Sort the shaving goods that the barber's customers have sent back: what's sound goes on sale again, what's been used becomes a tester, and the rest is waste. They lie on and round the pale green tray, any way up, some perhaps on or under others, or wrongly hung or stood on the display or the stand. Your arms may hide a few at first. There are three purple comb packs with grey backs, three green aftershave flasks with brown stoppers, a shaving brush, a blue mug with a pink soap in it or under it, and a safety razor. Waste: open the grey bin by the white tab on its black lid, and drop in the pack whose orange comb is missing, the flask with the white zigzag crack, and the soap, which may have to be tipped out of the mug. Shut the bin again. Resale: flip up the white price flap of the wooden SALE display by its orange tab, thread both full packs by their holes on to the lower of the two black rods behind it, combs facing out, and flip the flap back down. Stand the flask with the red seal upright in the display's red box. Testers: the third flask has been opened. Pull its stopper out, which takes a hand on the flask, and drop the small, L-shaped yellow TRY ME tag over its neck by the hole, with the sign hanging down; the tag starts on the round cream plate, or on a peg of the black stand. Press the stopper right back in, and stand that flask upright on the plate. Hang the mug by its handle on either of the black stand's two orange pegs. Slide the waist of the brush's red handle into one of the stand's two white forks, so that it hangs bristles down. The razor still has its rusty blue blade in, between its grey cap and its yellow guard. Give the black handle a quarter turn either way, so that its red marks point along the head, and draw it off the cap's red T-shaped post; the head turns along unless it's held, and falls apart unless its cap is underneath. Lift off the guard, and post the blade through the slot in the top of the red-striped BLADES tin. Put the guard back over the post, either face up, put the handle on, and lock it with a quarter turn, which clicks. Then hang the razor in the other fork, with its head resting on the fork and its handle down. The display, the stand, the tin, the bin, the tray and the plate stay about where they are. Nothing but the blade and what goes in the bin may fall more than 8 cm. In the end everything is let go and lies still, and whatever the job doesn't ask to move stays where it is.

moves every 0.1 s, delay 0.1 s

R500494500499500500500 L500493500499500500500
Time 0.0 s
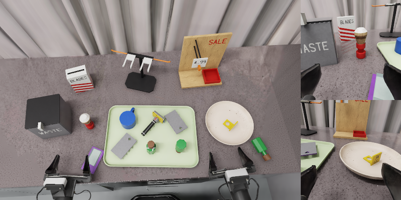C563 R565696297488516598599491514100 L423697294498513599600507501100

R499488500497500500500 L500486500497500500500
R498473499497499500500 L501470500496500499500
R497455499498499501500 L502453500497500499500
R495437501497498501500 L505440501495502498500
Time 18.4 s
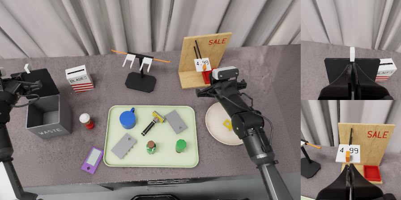C563 R549652352482538591598499521000 L390645347482549585598500521000

R498516507510500502500 L500504501
R497514507509500501500 L500503501
R496513508508500501500 L500503501
R495512509508500501500 L500503501
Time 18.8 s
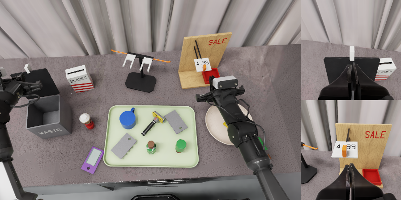C563 R550657352483528594598499518000 L390645347482550585598499521000

R495511509507500501500 L500502501
R495512510506501501500 L500502501
R494515512504501501500
R494518513503501500500
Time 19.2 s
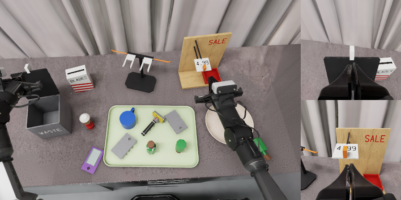C563 R550658353483518597598499518000 L390645347482550585598499521000

R495518513
R495516512502500499500
R495515511502500500500
R494514510502500500500
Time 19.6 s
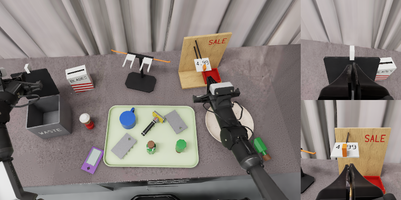C563 R549660355484514598599499516000 L390646347482550585598499521000

R493514510502500499500
R493514510
R494514509501500499500
R494514509
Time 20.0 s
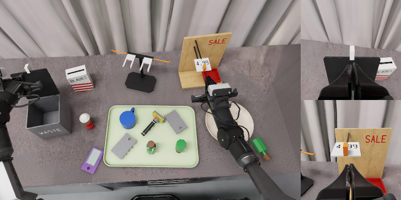C563 R549661356485511598599499515000 L390646347482550585598499521000

R494513514
R494513519
R494512524
R493510527499499499500
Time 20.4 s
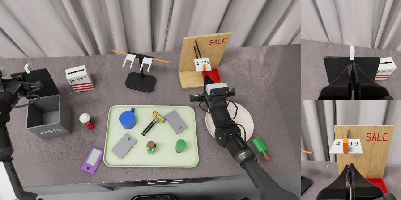C563 R548664359485511598599499515000 L390646347482550585598499521000

R494502520
R496495511
R498488505
R498485503
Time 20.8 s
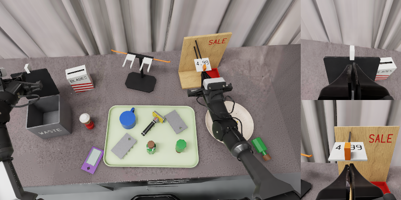C563 R546664363484511598599499516000 L390646347482550585598499521000

R499484500
R500484497501500499500
R500490494
R500495493
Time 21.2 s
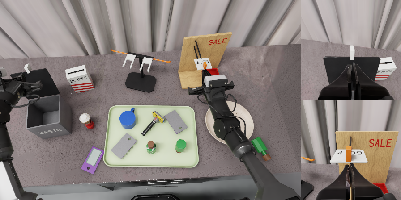C563 R546658362484511598599499516000 L390646347482550585598499521000

R499500493
R498505493
R498507494
R497507494
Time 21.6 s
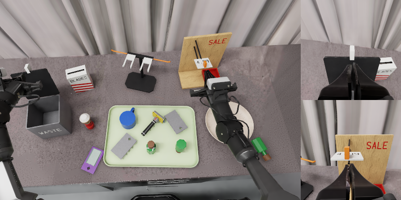C563 R548657359485510598599499515000 L390646347482550585598499521000

R497506495
R497506498
R497505501
R496505502
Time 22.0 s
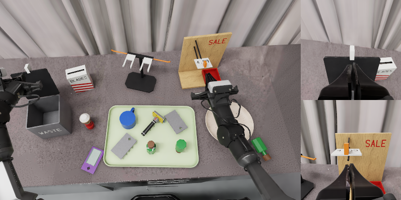C563 R548658357485511598599499515000 L390646347482550585598499521000

R496504503
R496504503
R496505503
R497504503
R498504503
R499505503
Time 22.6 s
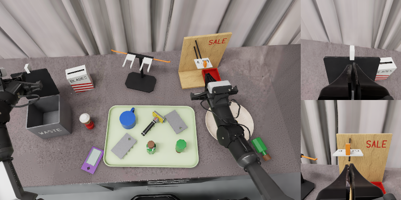C563 R548657356485510598599499515000 L390646347482550585598499521000

R499504503
R499502501
hold
hold
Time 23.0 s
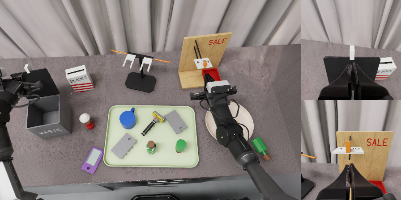C563 R547659357485511598599498516000 L390646347482550585598499521000

hold
hold
L508508491496502501500
L516517483491504502500
L523523475488506502500
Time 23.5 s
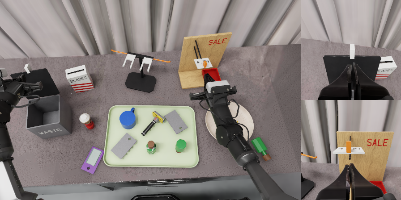C563 R547659357485511598599498516000 L391649346483554583598500520000

L528522470487507502500
L528519469488507502500
L528520469488507502540
L528522468488507502540
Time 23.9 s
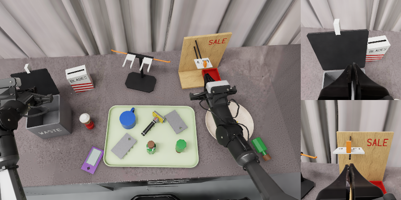C563 R547659357485511598599498516000 L399655338487563577599504513005

L528524468487507501540
L520519475490505501529
L520520475490505501516
L521523473489506501506
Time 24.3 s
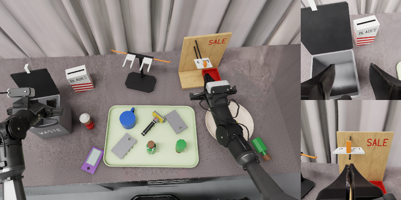C563 R547659357485511598599498516000 L407662329492571570600507504058

L525527469487507501500
L518521475489505501500
L517523474489504501500
L519526472488505501500
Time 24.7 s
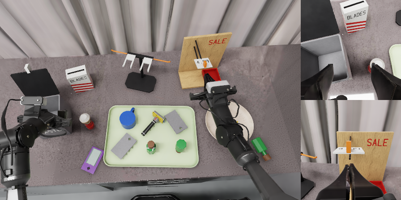C563 R547659357485511598599498516000 L414668323496577564600508497059

L522531468486506501500
L515525475488505501500
L514526474488505501500
L515529472487506502500
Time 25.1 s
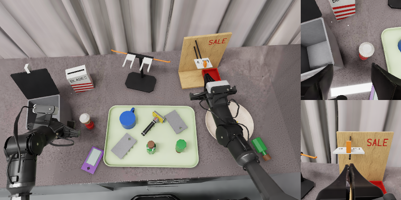C563 R547659357485511598599498516000 L421674316500583556599508489059

L519534468485507502500
L513528474487505502500
L512529473487504502500
L513532470486505502500
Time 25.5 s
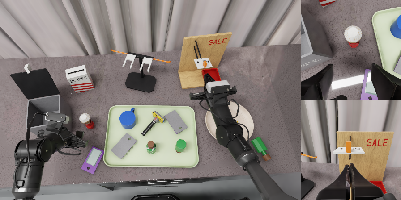C563 R547659357485511598599498516000 L427682309503587549598507481059

L515536467485506502500
L510530472486505502500
L507527474487504503500
L506524476488504503500
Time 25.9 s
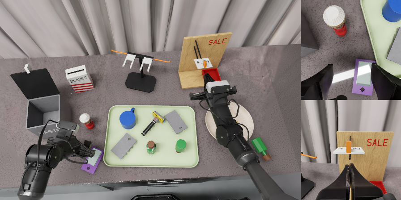C563 R547659357485511598599498516000 L433689302507591540596505474059

L505524476488504503500
L503522478489504503500
L501519480489503504500
L501517482490502504500
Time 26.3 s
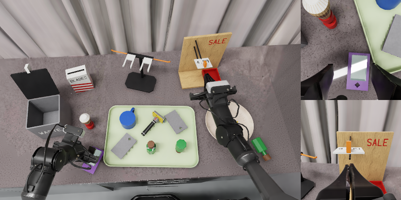C563 R547659357485511598599498516000 L436694298508593535595503469059

L500515483490502503500
L498516483490501503500
L498516483490501504500
L499516482490502504500
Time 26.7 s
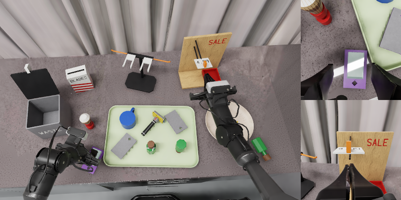C563 R547659357485511598599498516000 L437697296509594532594503467059

L498513484491501503500
L496511486492501503500
L495510488493500503500
L495509488493500504500
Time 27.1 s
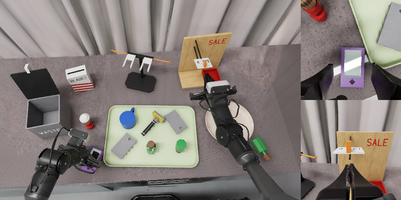C563 R547659357485511598599498516000 L438698295509595531594502465059

L496509489493500503500
L495509489493500503500
L495508491493500503500
L496506493495500503500
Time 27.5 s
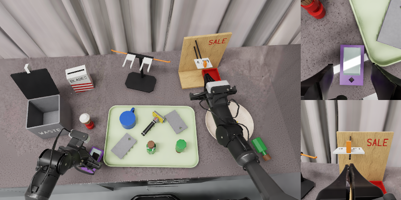C563 R547659357485511598599498516000 L438699293508596528594502465059

L497504496497500502500
L499503498
L500502499
hold
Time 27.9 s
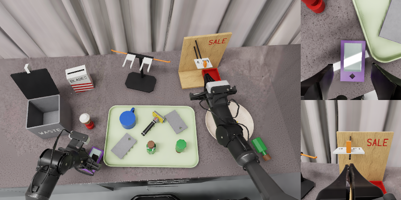C563 R547659357485511598599498516000 L437700292507596525594503465059

hold
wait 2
L501510502496500501500
L501517503493500502500
L501516503494500501500
